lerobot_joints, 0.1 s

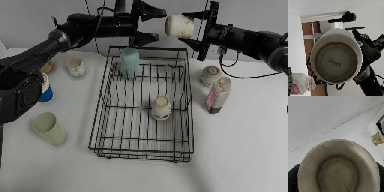R joints 0 122 -92 92 58 1, 531 -115 261, 48 86 -18, -46 7 -88, 63. L joints -15 135 -115 -93 61 22, 518 -33 272, 24 -96 -12, -9 -14 99, 87. Camera 2 -28 686, 55 4 -84, 7 -100 0
{"right_j1.pos": 0.1, "right_j2.pos": 121.7, "right_j3.pos": -92.4, "right_j4.pos": 91.8, "right_j5.pos": 58.1, "right_j6.pos": 1.2, "right_grip.pos": 63, "left_j1.pos": -14.6, "left_j2.pos": 135.1, "left_j3.pos": -114.7, "left_j4.pos": -92.8, "left_j5.pos": 60.6, "left_j6.pos": 21.9, "left_grip.pos": 87}

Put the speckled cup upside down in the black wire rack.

{"right_j1.pos": 0.1, "right_j2.pos": 121.7, "right_j3.pos": -92.4, "right_j4.pos": 91.8, "right_j5.pos": 58.1, "right_j6.pos": 1.2, "right_grip.pos": 52, "left_j1.pos": -17.9, "left_j2.pos": 139.9, "left_j3.pos": -123.6, "left_j4.pos": -90.8, "left_j5.pos": 57.6, "left_j6.pos": 16.9, "left_grip.pos": 88}
